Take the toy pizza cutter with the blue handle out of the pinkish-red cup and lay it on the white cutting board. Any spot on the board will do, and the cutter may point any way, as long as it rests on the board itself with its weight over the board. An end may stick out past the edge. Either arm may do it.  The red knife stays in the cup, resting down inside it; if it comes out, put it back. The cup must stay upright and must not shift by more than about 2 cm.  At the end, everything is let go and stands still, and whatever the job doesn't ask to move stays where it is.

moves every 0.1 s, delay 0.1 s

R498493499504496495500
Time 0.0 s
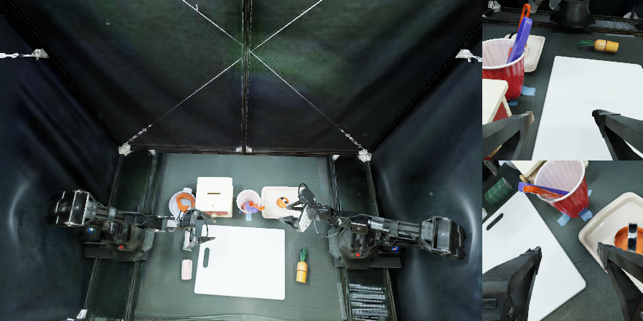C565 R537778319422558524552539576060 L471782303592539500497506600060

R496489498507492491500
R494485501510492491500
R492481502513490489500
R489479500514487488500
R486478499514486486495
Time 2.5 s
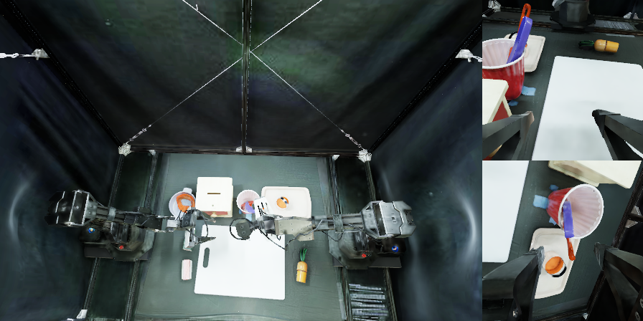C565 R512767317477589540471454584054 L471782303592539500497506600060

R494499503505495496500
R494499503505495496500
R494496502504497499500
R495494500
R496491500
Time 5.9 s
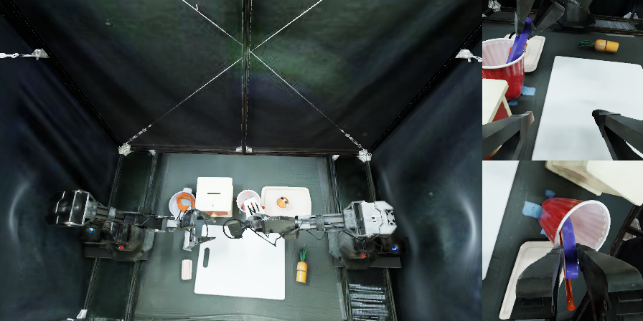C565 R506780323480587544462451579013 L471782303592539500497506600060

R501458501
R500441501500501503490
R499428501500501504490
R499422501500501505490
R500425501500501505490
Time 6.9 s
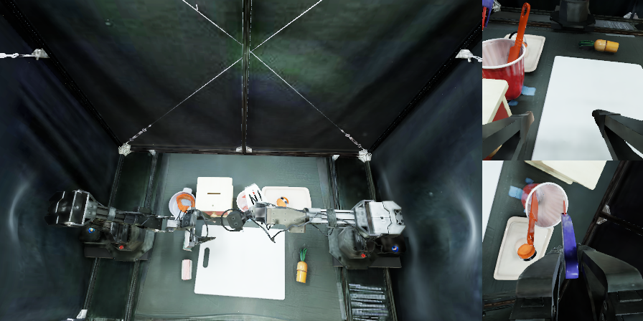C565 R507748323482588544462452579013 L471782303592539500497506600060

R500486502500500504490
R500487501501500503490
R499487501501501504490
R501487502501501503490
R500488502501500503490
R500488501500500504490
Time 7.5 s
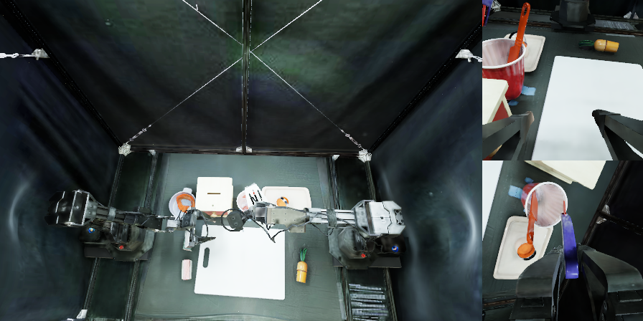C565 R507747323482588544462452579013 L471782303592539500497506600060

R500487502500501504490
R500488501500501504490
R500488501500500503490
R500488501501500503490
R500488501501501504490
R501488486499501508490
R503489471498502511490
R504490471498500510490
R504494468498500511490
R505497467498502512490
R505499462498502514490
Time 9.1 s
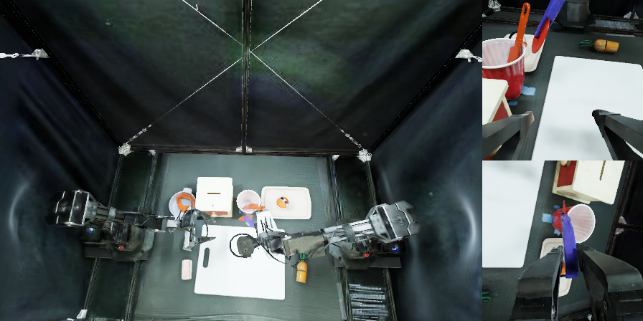C565 R509751299463584541479450584013 L471782303592539500497506600060

R503502474498500510490
R503507474498502511490
R503510466497501513490
R502504474498499510490
R502507476498499509490
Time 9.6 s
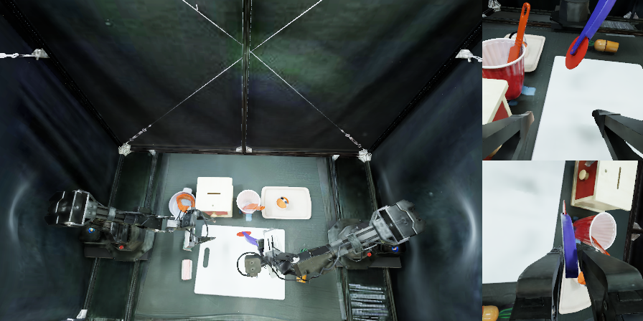C565 R511758286453579539486450586013 L471782303592539500497506600060

R502511477498501509490
R502517469498501510490
R501511476499499507490
R501516480500499504490
R501523483
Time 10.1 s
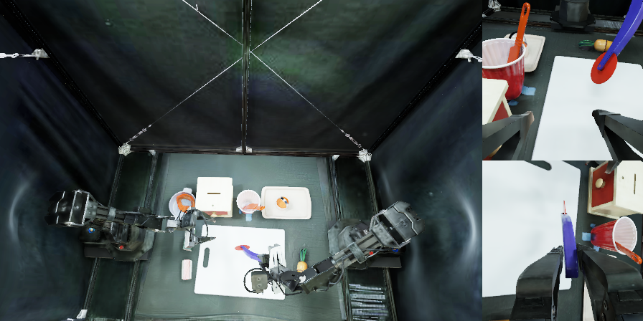C565 R511765275446575537492451587013 L471782303592539500497506600060

R500526482
R500531488
R498533497
R498522502
R497521509
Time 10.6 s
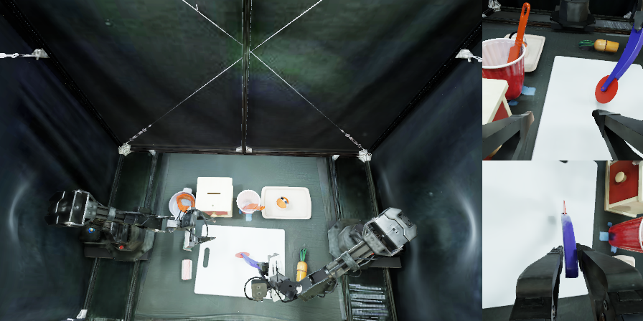C565 R512780270445575538492451587013 L471782303592539500497506600060

R496522517
R495529523
R496533525
R498538529
R499538527
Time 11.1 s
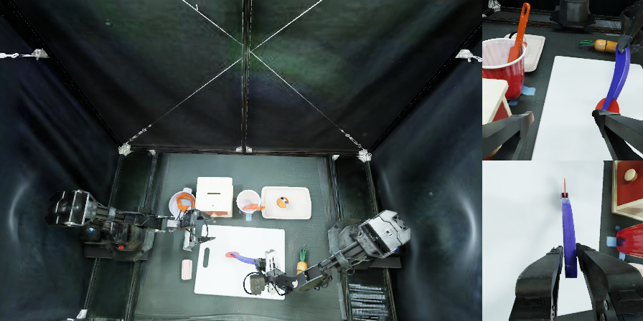C565 R510790276443573537493450587013 L471782303592539500497506600060

R498533523
R499530521
R500523517
R500517514
R500512511
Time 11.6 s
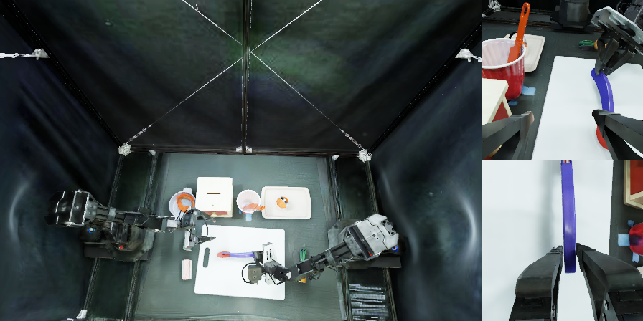C565 R509803284444574538493451587013 L471782303592539500497506600060

R500508509
R501505506500501500521
R501502505500501500521
R500499504500501501517
R500497503
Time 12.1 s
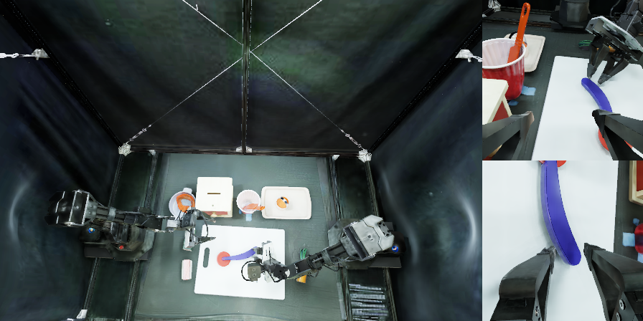C565 R509807285444574538493450586032 L471782303592539500497506600060

R499496503
R500496504
R499496503
R505488500
R509479496
R515463491499501502512
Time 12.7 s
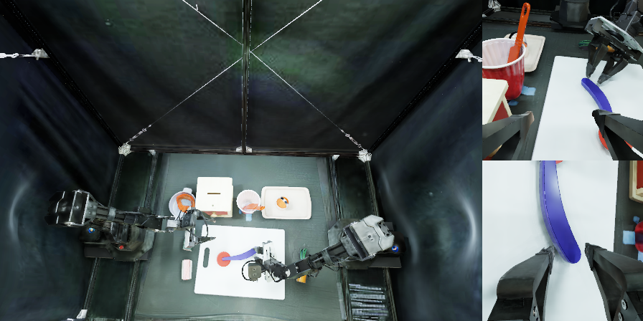C565 R510806286445574538493450586033 L471782303592539500497506600060

R519451486499500502512
R519440486499500502513
R518435490499501502507
R510454494498501502500
R502474495498501503500
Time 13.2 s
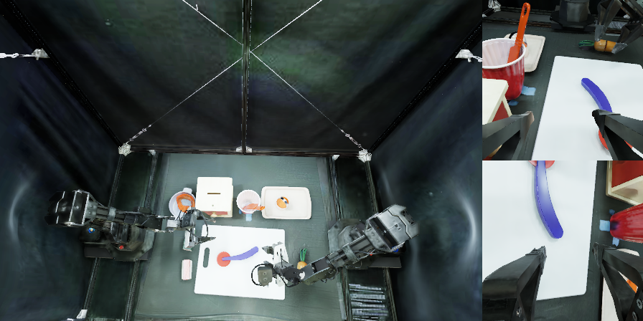C565 R518787281445575538491450586050 L471782303592539500497506600060

R498489498498501503500
R496490498499501503500
R496490497499500503500
R496491498499501503500
R497491498
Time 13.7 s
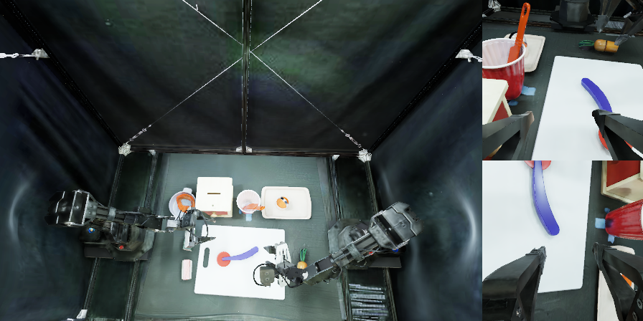C565 R519785281446575539492450586051 L471782303592539500497506600060

R497491497498500503500
R496491497499500503500
R497492498
R497492498
R496492497
R496492498
R496492498
R496492497
R496491498499500503500
R497493498
R498495498
R499496499
R499496499
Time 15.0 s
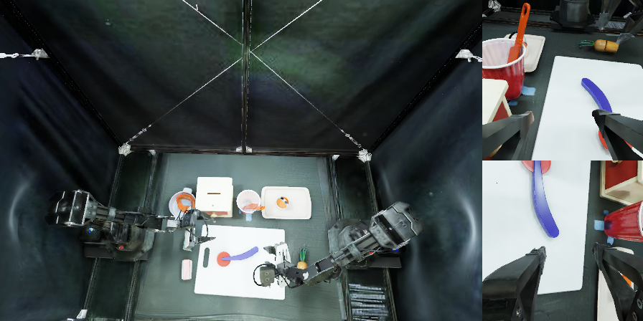C565 R519783281445574538493450586051 L471782303592539500497506600060

R499497499
R498496499
R499496499
R499496500
R499497500
R499496499
R499497500
R499496500
R499496500
R499497500
R499496499
R499496499
R499498499
hold
R499498500
R500498500
R499498501
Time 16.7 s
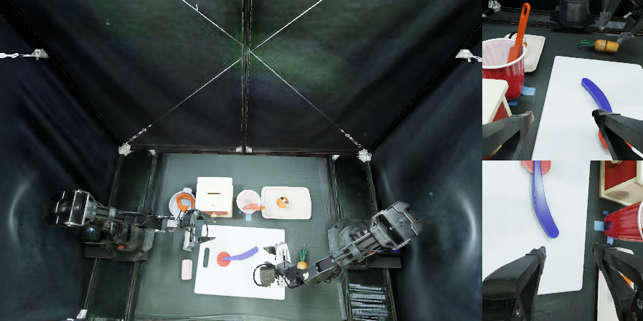C565 R518783281444574538493450586051 L471782303592539500497506600060

R499498500
R499498500
R500498500
R499498500
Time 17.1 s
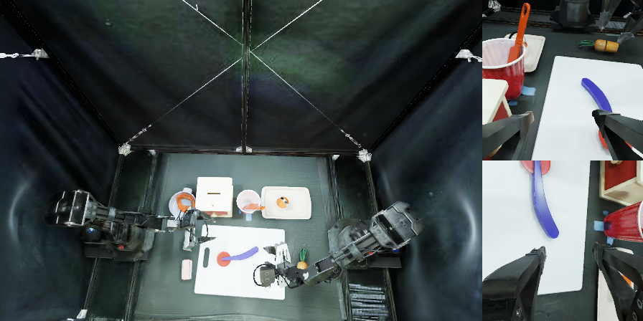C565 R518783281444574538493450586051 L471782303592539500497506600060

done
